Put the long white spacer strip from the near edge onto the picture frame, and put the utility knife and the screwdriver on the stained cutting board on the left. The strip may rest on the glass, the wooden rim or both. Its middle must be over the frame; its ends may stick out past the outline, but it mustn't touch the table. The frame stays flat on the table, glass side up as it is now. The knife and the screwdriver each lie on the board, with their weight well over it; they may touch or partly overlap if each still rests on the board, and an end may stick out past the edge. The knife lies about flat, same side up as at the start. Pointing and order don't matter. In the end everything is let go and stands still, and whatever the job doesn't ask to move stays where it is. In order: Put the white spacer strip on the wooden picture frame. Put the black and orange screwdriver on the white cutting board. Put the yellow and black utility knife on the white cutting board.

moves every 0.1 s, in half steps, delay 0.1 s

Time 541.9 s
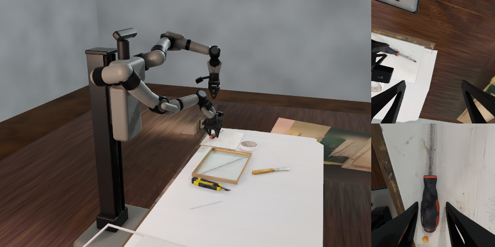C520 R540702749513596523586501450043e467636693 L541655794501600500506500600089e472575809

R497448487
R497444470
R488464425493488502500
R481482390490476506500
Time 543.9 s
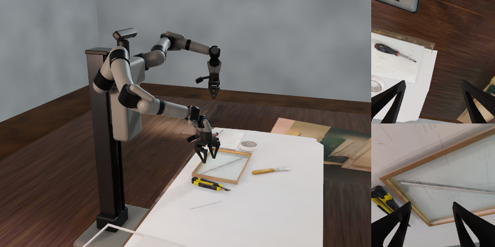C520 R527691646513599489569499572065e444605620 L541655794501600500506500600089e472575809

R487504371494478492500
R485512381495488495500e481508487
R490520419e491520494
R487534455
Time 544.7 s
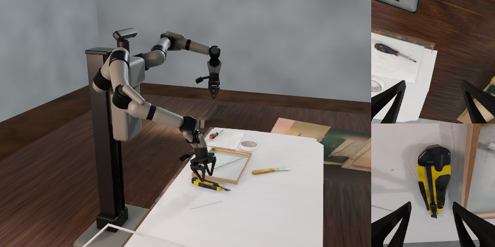C520 R523696612521597486555501583065e438605617 L541655794501600500506500600089e472575809

R506496501
R506496501
R504496501
R502496500
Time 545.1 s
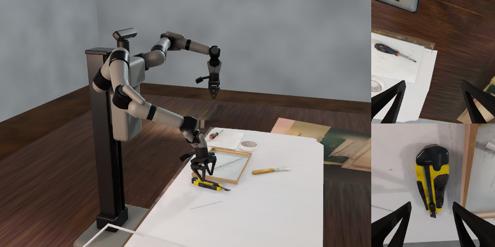C520 R523695613521597486555500583065e438605617 L541655794501600500506500600089e472575809

hold
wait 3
R498510500
R497518503
R499528506
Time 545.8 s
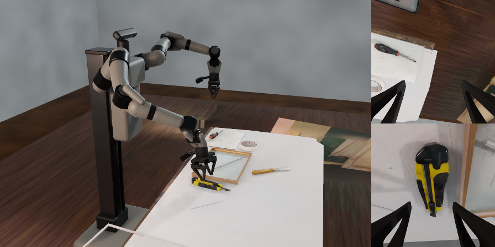C520 R524695613522597486555500583065e439605617 L541655794501600500506500600089e472575809

R499536504
R495540503
R498534501
R500524500500500500494
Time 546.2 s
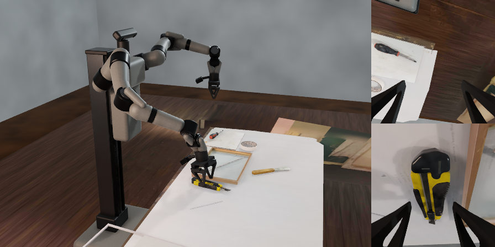C520 R523700613521597486555500584065e440607618 L541655794501600500506500600089e472575809

R500518500500500500494
R500512502502502500460
R500508500502502500460
R500506500500500500460
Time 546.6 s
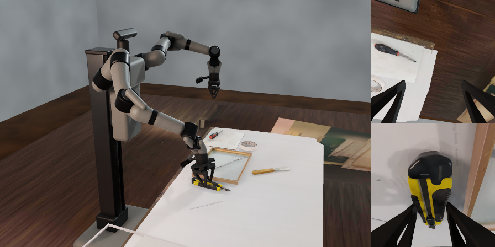C520 R524703613521597486555500584045e440609618 L541655794501600500506500600089e472575809

R498504501500500500465
R497504503500500500465
R498506501500500500465
R498494501
R498482501
R500460500
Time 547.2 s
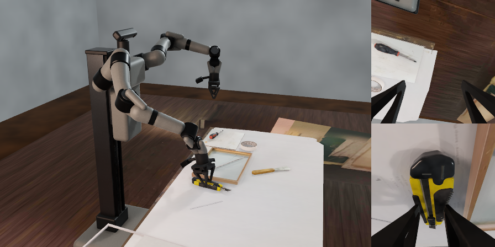C520 R524702613522597486555500584036e440609618 L541655794501600500506500600089e472575809

R499446496
R502454490
R501478494
R496496501
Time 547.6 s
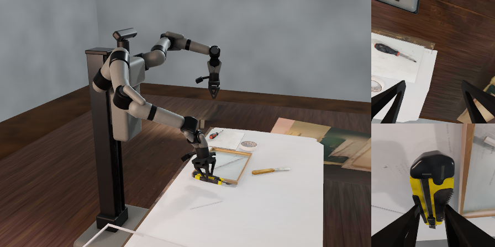C520 R525696613523596486555499583036e439605617 L541655794501600500506500600089e472575809

R495498503
R495498503
R495500503
R496500501
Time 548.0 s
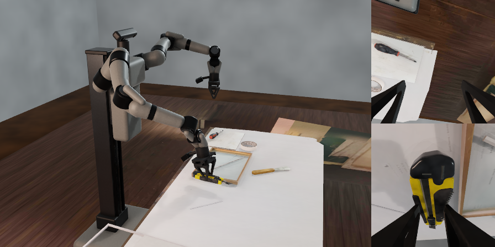C520 R525695613523596485555500583036e439605617 L541655794501600500506500600089e472575809

hold
hold
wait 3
R503486511
R505472522
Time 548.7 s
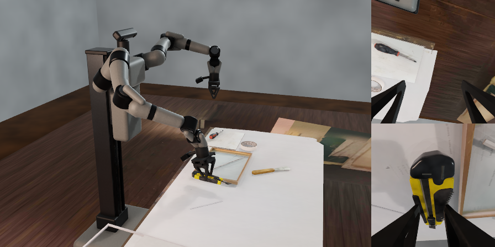C520 R524695614521597486555500583036e439605617 L541655794501600500506500600089e472575809

R518466560500496500490
R527466587499494498490
R532480618501484496490
R535490639501474496490
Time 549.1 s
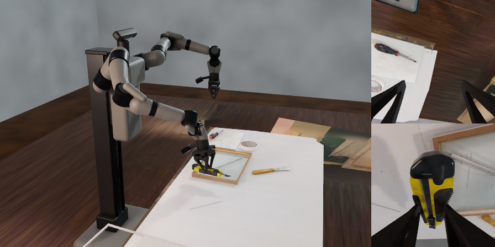C520 R525691625520597486552502585036e439603617 L541655794501600500506500600089e472575809

R538494642500470498490
R539492640501466496490e547536533
R539490638499462496490e550538538
R534496641500462498490
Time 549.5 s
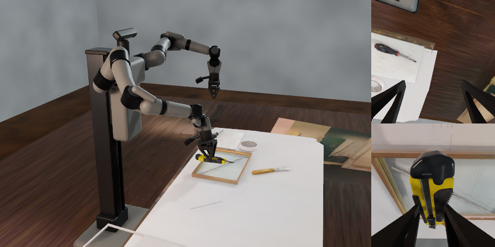C520 R531690653523597491533501595036e448607623 L541655794501600500506500600089e472575809

R531500644502462499490
R535500639500464498490
R531500638500466498490
R532498642500466498490
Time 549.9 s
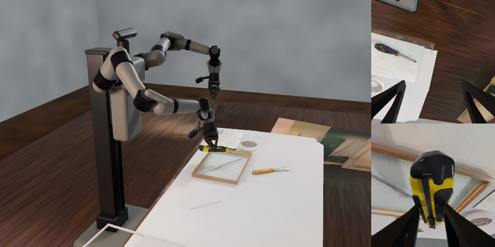C520 R536689678525597497510500600036e457613632 L541655794501600500506500600089e472575809

R531496646502468499490
R528498648502470499490e554524603
R528504650502480499490e548526613
R528508650504490499490
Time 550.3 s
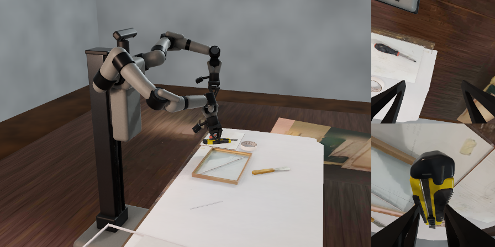C520 R542690707525597502486502599036e470616652 L541655794501600500506500600089e472575809

R523518628
R520526608
R512536565
R504538532
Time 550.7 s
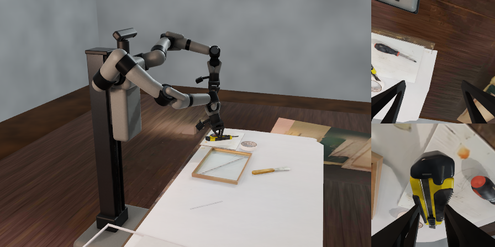C520 R546695727525597502482502598036e476618671 L541655794501600500506500600089e472575809

R505528514
R504524501
R503510503502502500523
R504500509504502499523
